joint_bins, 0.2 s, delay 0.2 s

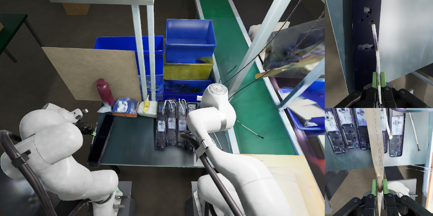R joints 5 -49 9 -151 6 103 15, 292 -226 344, 3 0 -100, -6 -100 0, 9. L joints 8 -4 24 -148 -27 126 55, 347 435 119, -2 -47 -88, -3 -88 47, 4. Camera -140 -10 1197, 54 -1 -84, 0 -100 1

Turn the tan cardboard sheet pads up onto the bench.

128 128 128 128 128 128 128 1 128 128 128 128 128 128 128 0
